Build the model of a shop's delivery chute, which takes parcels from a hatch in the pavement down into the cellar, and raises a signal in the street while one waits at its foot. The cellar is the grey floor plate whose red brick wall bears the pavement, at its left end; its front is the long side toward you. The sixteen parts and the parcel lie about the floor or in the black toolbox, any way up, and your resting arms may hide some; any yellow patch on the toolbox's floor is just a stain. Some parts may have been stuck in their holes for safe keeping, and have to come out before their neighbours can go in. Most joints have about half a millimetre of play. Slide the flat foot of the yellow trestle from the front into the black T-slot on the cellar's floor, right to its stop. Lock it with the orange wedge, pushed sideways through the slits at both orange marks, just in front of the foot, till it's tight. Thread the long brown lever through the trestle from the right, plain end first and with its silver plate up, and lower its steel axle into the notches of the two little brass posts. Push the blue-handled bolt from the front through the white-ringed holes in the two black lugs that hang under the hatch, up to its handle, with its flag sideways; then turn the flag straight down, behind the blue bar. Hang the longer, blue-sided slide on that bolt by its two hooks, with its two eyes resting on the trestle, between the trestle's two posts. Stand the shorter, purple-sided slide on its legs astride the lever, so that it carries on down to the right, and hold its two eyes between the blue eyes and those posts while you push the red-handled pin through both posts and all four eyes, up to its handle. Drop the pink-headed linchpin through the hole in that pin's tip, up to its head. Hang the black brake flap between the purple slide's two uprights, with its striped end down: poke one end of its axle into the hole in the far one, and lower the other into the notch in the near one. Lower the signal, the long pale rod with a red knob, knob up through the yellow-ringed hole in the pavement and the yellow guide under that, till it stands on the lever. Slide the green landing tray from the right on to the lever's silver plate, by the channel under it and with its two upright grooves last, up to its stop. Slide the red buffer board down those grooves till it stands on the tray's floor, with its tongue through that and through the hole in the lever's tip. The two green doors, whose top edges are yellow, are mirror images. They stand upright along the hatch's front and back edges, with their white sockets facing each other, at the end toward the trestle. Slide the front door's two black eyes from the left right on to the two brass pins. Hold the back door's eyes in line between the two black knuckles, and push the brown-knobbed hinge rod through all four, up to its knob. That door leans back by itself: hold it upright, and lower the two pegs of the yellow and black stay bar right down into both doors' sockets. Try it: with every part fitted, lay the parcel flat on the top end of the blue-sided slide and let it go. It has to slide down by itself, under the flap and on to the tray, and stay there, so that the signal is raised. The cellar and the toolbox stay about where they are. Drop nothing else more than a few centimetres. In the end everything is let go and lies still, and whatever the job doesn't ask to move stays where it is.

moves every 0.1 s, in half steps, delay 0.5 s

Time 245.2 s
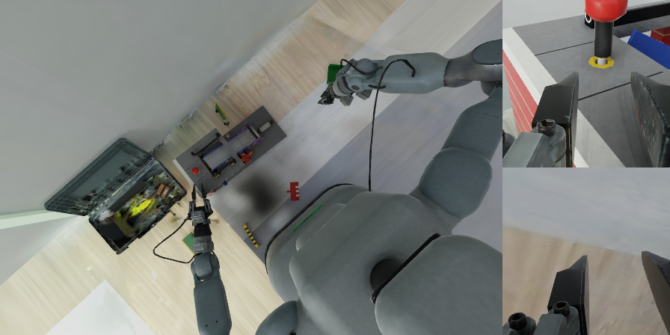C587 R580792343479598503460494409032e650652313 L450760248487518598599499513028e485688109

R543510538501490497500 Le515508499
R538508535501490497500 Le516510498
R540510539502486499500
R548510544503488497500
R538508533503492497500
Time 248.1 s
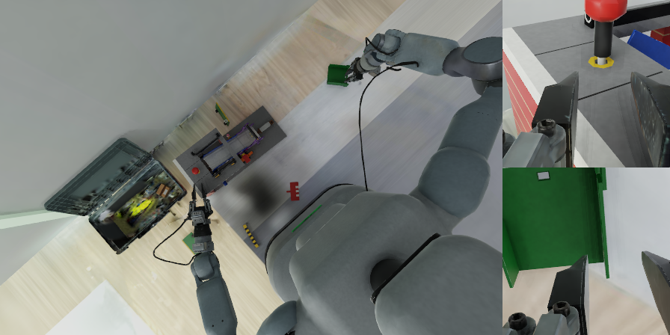C587 R609799368483599501488499401032e646656315 L449760248486518598599499514028e492693108

R504534505
R500536500
R501528502
R503520503
R500516500
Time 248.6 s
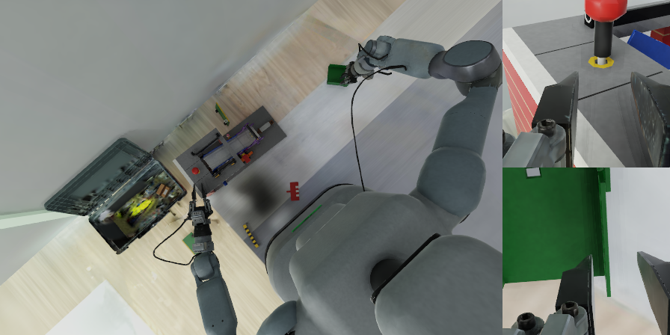C587 R607808369483598502489500401026e640662317 L449760248486518598599499514028e492693108

R500514500
R498514501
R499512503
R500510500
R501510502
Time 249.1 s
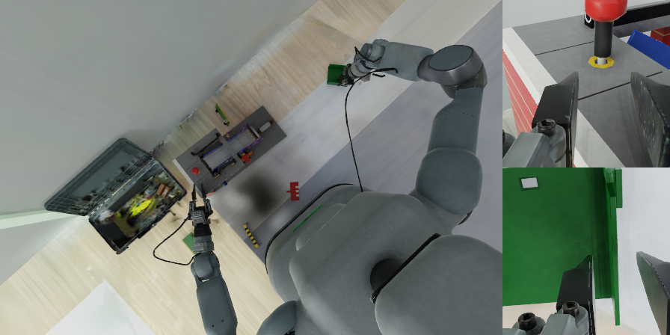C587 R606815369483599501489500401026e635667317 L449760248486518598599499514028e492693108

R500506500
hold
hold
hold
R500500500502500499474
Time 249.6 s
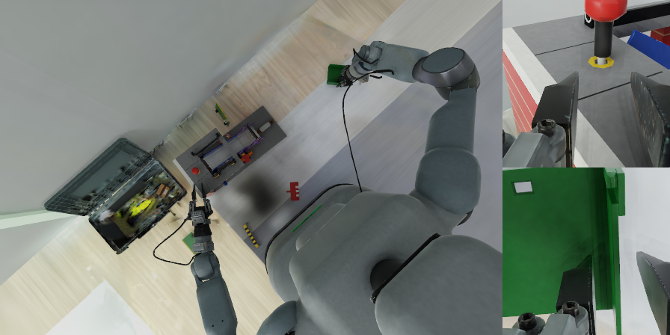C587 R606818369483599501489500401026e633670317 L449760248486518598599499514028e492693108

R501500502502500499474
R500500500500498500484
hold
hold
hold
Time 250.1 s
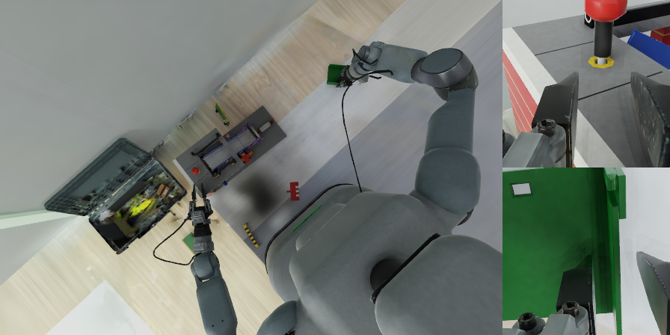C587 R606819369483599502489500401016e633670317 L449760248486518598599499514028e492693108

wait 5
R500494500 L511500500498502501509
R500490500 L521498499496502501509
R500476500 L544494497495504504529
R497464499 L562492495493506505524
R487460494501498502497 L575490494491508503540
R476464485501494502497 L579488495491508503530
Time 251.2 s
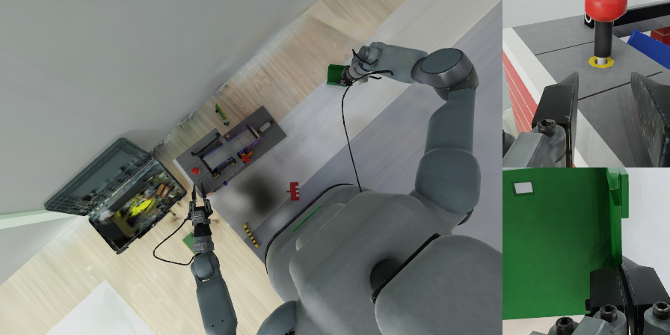C587 R606818369483599502490500400003e634669317 L450760248487518597599499514030e492692108

R472468480499494503497 L580486497493508505520e520480478
R463472473499490503497 L579490501494508502521e524490483
R456478467500488500497 L574492505494508502516
R448480461499486503497 L576492509494510502511
R441486455499484503497 L576498515497510499500
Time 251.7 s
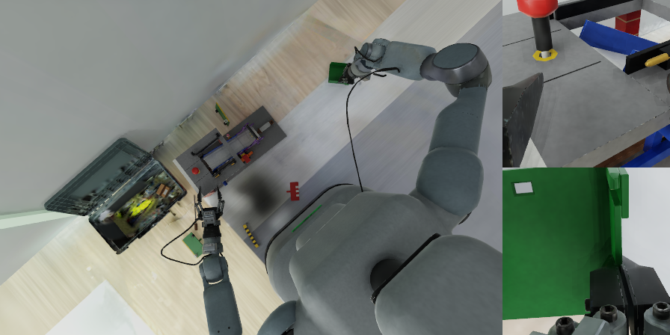C587 R604811368484599502492500400003e638664317 L464758246490525596600504509080e494688103

R443490455501482502497 L573502520499510498500
R437494448499482503497 L570506524501510497500
R455496465499488503497 L545502518501506497500
R454498468499488503497 L542506523501506497500e521526511
R450496463501484502497 L552510532503510497500e526538518
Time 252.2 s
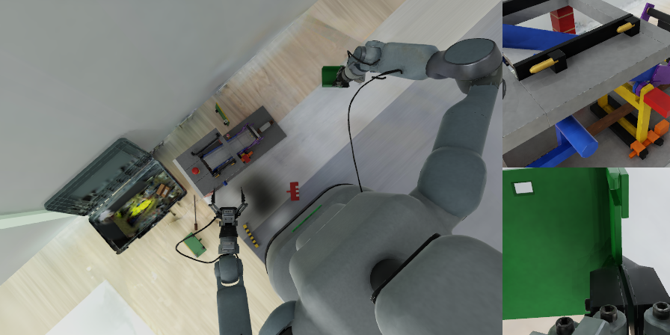C587 R594806360483599500503500400003e640659317 L482758247498530595600507500100e497686101

R434496452499480503497e490510502 L565514538504512494500
R453496464499488503497e496510499 L539512524503506497500
R453496464499490503497 L539510524503506497500
R451498458500484500497 L549514531503510497500
R433496450499480503497 L560514538502512495500
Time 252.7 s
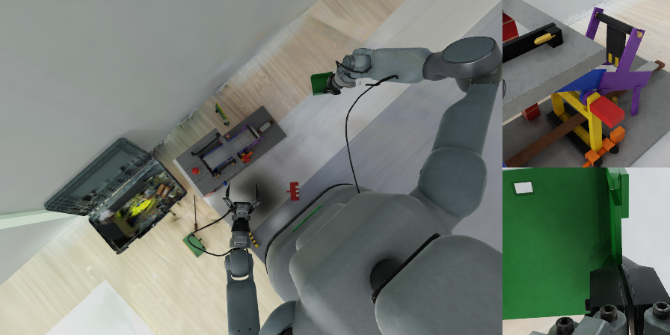C587 R582805351482598497516500401003e638659318 L497759253506529596600505493100e501691103

R454496466499488503497 L539510524501506497500
R459496468501488502497 L530508519503504497500
R452496462500484500497 L531510521503506497500
R433496450499482503497 L537510525503508497500
R454496466499488503497 L523506517
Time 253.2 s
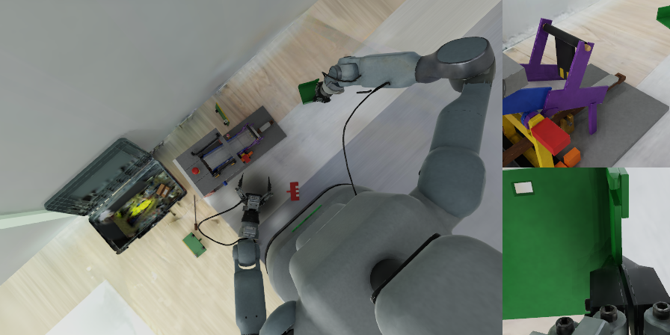C587 R569804341482598494530500405003e635660319 L509763261514526595599501485100e505699109

R461496467501488502497 L516504509
R452496462500484500497 L513502508
R434494447499480503497 L514502510502502499500
R455496465499488503497 L509502507
R463500469498488501497 L503502503
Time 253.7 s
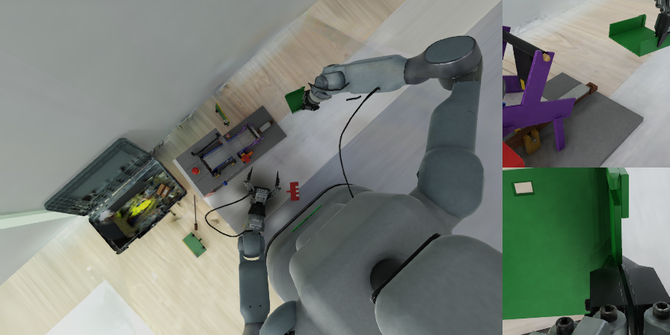C587 R557804332481598491542500409003e629662321 L517765266519524595598499480100e507704113

R461502467500488500497
R454500466501488502497
R471500479501492502497
R477504485500492500497
R480506486500494500497e469496507
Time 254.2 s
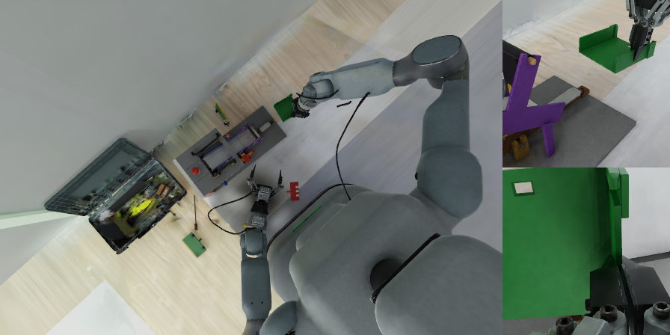C587 R547803324482598488553500415003e622664323 L519765267520523595598499479100e507705115

R480506486500494500497e469494507
R487506492
R490504495
R492508496501498502497
R494510496
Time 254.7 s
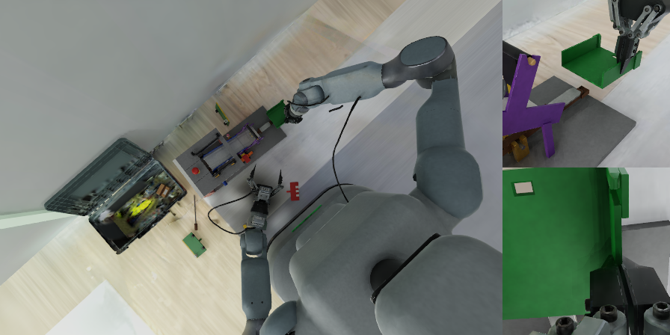C587 R539804317482598487559500419003e616666323 L519765267520523595598499479100e507706115

R496514495e482500502
R499510496e482498502
R501506502
R499506503
R498504501
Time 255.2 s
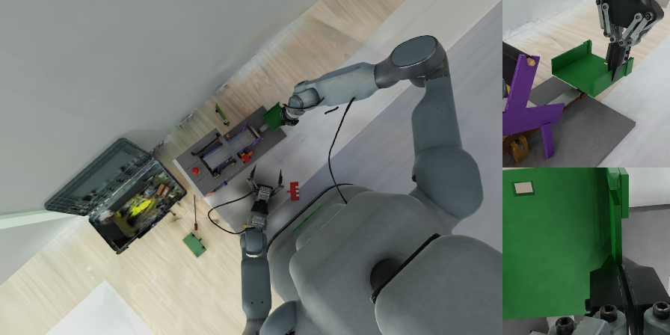C587 R536806316482598487562500421003e611666324 L519765267520523595598499479100e507706115

hold
hold
hold
R499502498
R499504498
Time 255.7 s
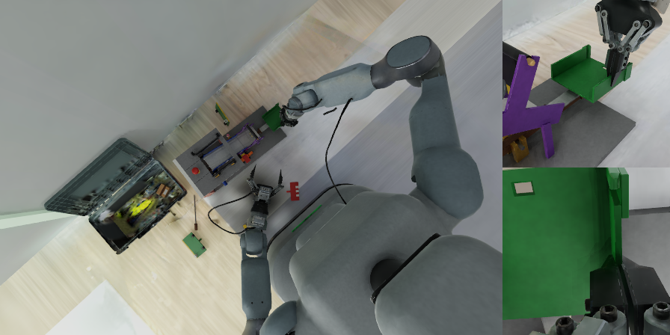C587 R536807315482598487562501421003e609666324 L519765267520523595598499479100e507706115

R497506497
R497508497
R494508496
R492506496
R491502493
R489500493
R488498491e484498502
R488498490499500498497e484498502
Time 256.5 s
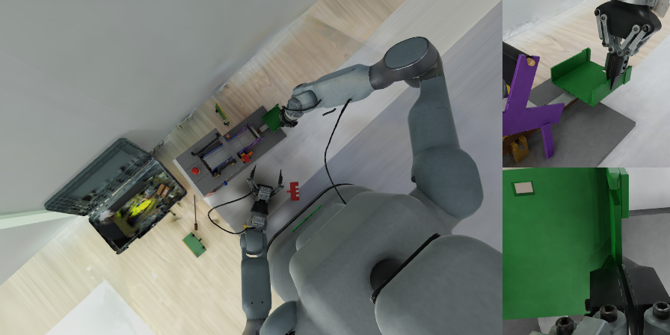C587 R536809315483598487562500421003e608667324 L519765267520523595598499479100e507706115

R489498493
R488498491
R490498495
R492498496
R494498496
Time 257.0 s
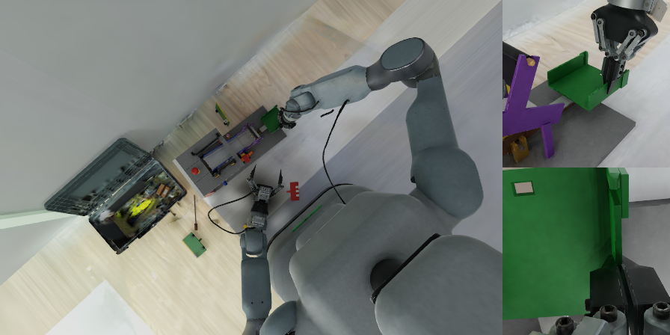C587 R534809313483598487561500421003e606667324 L519765267520523595598499479100e507706115

R497498497
hold
hold
hold
hold
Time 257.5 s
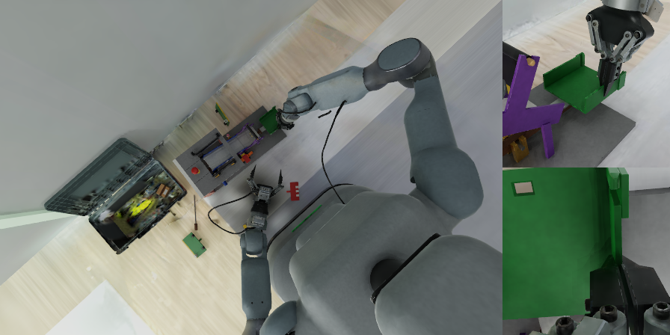C587 R532809313484598487562500421003e605667324 L519765267520523595598499479100e507706115

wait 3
R497500499
R495500498502500499497
R488498491504500499497
R482498485503498497497
R479496482
R477496485
R481496490502500499497
R479498489
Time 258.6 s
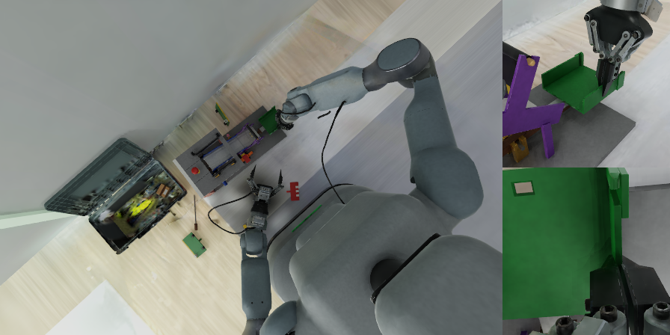C587 R531809312484598488561501421003e604668324 L519765267520523595598499479100e507706115

R481498488
R483498489
R488500491
R487500492
R492500495e484494502
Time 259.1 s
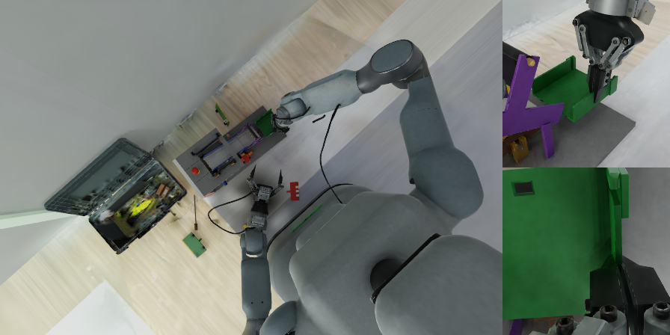C587 R527809308486598489562501421003e600669324 L519765267520523595598499479100e507706115

R490500495e484494502
R490498497
R493498498
R492498496
R490498495
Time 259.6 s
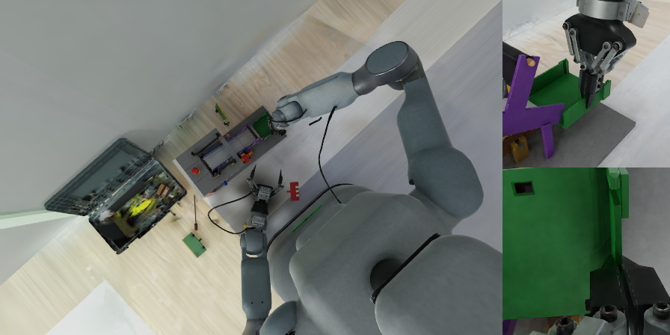C587 R524808306485598489561500421003e598669323 L519765267520523595598499479100e507706115

R492498495
R492498496
R492498496
R492498496
R492498496
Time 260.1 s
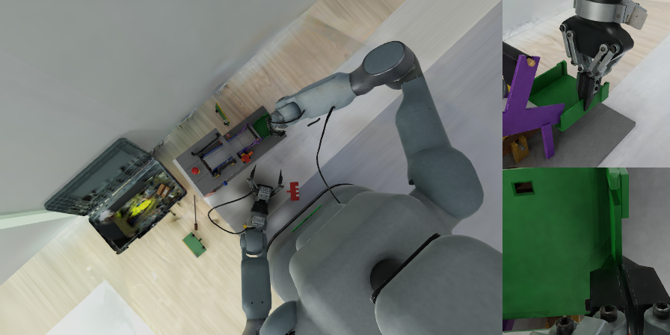C587 R523809305486598490562500421003e596669323 L519765267520523595598499479100e507706115

R492498496
R492498496
R492498496
R492498496
R492498496
R492498496
R492496496
R492496496
R492498496498500501522
R492498496498500501522
R499498503500500500518
R508500510502500499506
R508500510
R508500510
R510502509
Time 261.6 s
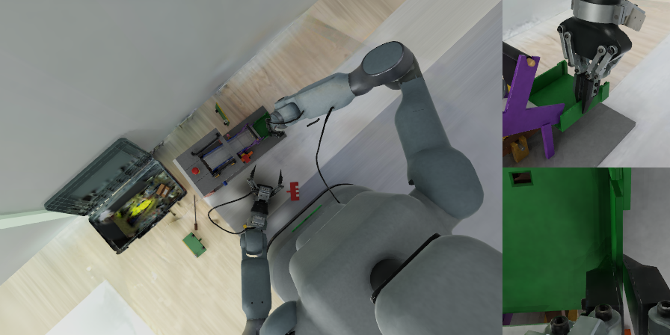C587 R521808304485598488562500422019e595669323 L519765267520523595598499479100e507706115

R510502509
R510502509
R510502509
R510502509
R509502507
R506502504
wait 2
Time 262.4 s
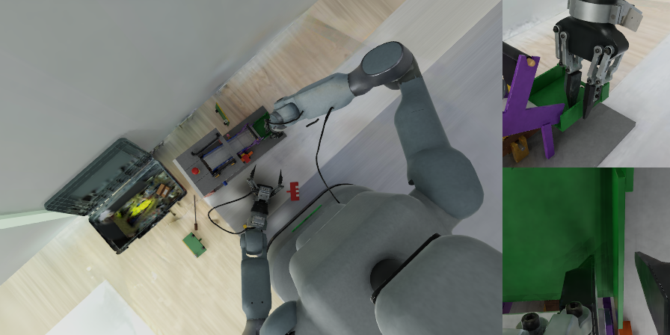C587 R521808304485598488563501422024e595669323 L519765267520523595598499479100e507706115

hold
R503492503 L503502501497502497500
R506484504 L504506501494502496500
R511464507501502497500 L506510500489500493494
R513450506 L510514498485500488494
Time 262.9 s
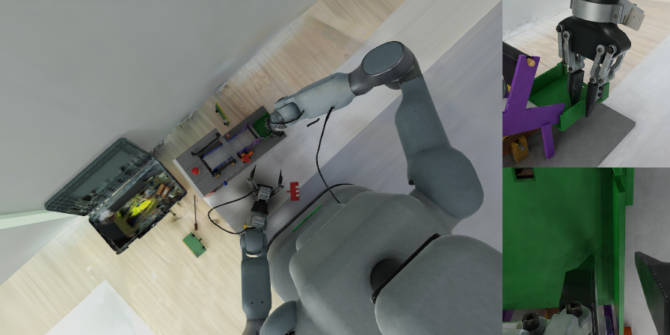C587 R522808305485598489562501422024e596668324 L519765267520523595598499479100e507706115

R507446502 L517518500479502482486
R504452501 L520522501474502480489
R503474497e501470508 L520522503474502480482
R501490496e489480506 L522522503473502478487
L522524503472502476484
R499498496 L521522505472502476490
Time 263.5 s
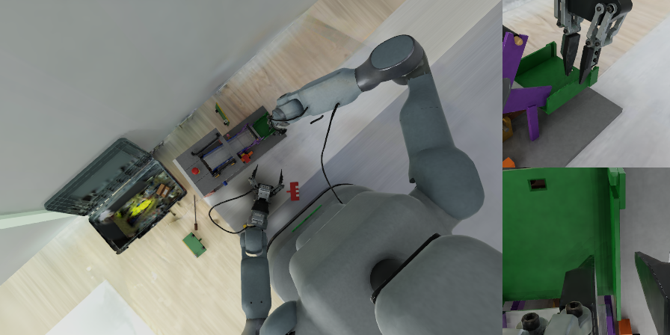C587 R525800307486599490561501421024e599664325 L521770266524533591597487479092e507706116

R497500497 L518524504471502479490
R497500497 L518526502472502480495
L521528499471502485500
Re486486503 L523528494471502489500
Re484484504 L525526487471502498500
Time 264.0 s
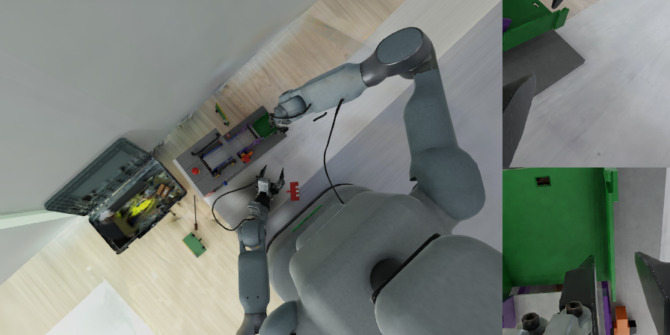C587 R525796307486599490561500421024e599659326 L528778266535552578591460486067e506710121

L527524482470502506500
L532520476471504515500e376478540
L533520467471510521500
L538522463472512523500
L542520464473512525500
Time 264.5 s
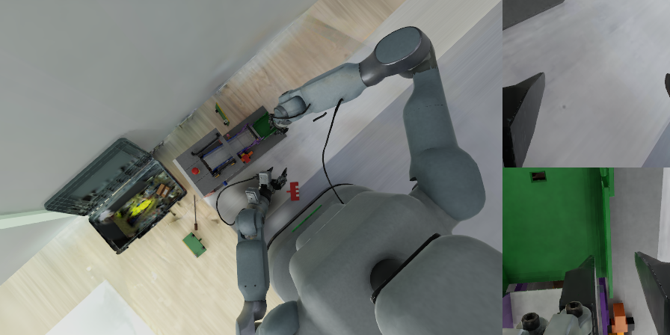C587 R525796306486598489562500421024e598658327 L533786264541566563586449496063e502713129

Re488488502 L538522463471510525500e435496602
Re485486501 L538520465470510524500e460504608
L533520469473510525500
L531522468475508524500
L522514477484506514500e500506566
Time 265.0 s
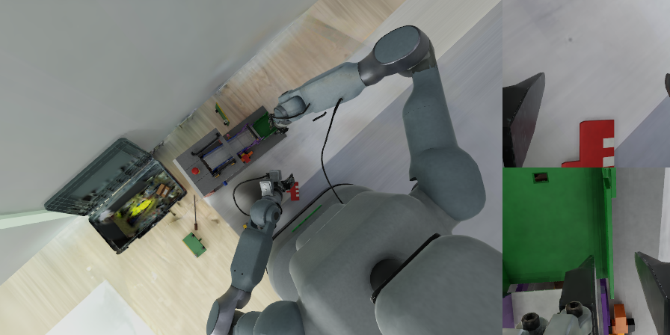C587 R525796306486599490562500421024e597657327 L540792256530586541593465506063e483712143

L515512484485504512500e498502560
L507516483484504514500
L520514484485504512500
Re487488500 L510512486488502509500e501498549
Re485486501 L510508488491502505500e487488553
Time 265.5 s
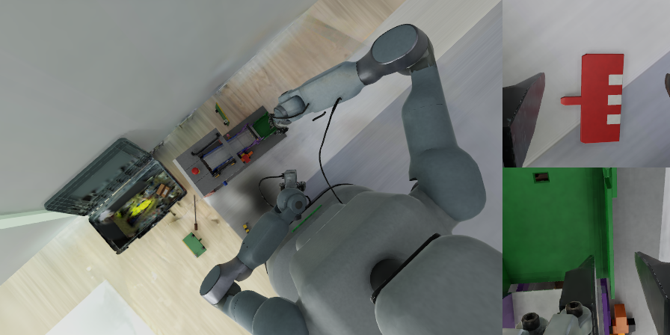C587 R525796307486599490562500421024e595655327 L549797247516597518598483507063e479714165

L497508492493502509500
L503508490493502509500
L507506491494502506500e495490546
L507506491495502504500e485480552
L499506496496502506500
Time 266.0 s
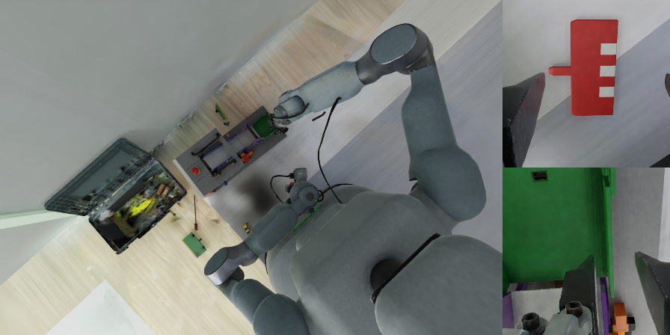C587 R525796306486598490562500421024e594655327 L552800244507600507600493506063e481715178

L502506493494502506500
L504504494e496490531
Re492492501 L503502497e489488523
Re492492501 L494500502
L497500499
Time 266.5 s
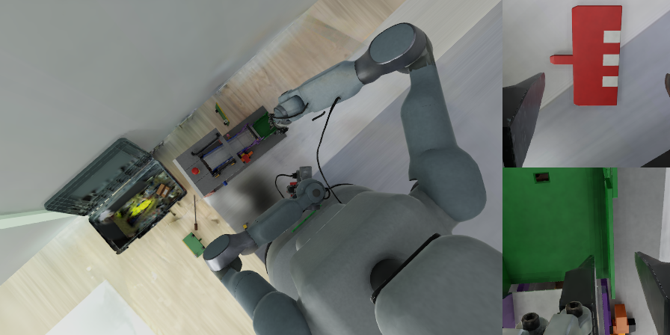C587 R525796307486599490562500421024e593654327 L553801242502600501600498505063e480713187

hold
hold
hold
L497510499
L497520499
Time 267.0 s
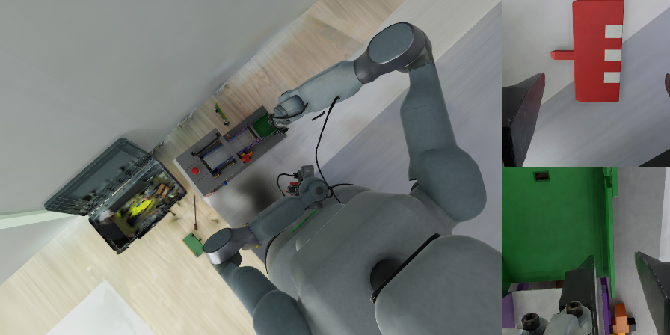C587 R525796307486599490562500421024e592653327 L554801241500600499600500505063e480712192

L497544497502498499500e490488520
L498558494e492486524
L490542497
L494534500
L501534502
L499536496e503496514
L501528496e499494515
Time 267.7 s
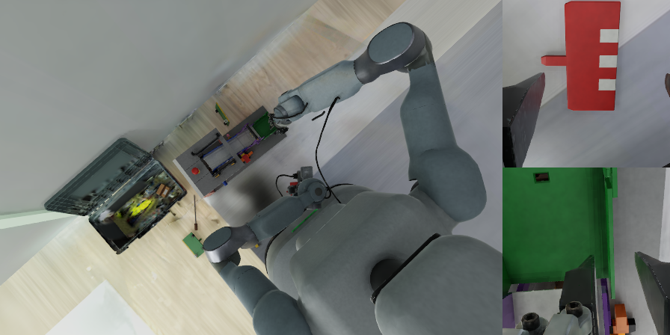C587 R525796307486599490562500421024e592653327 L554809241501600501600499506063e479711193

L496522501
L496518501
L498516501
L504514499
L503512497
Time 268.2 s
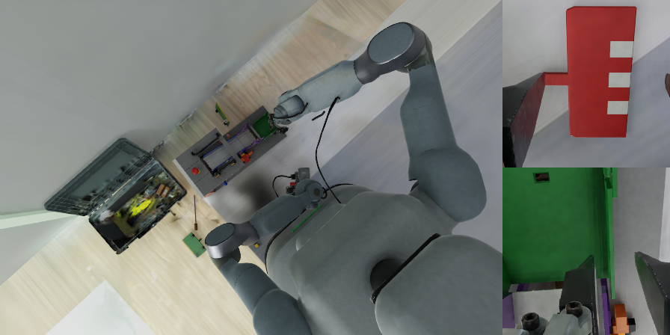C587 R525796307486599490562500421024e592653327 L554816240501600500600499505063e480710196

L501512497
L502512499
L502508499
L504504499
L502500499
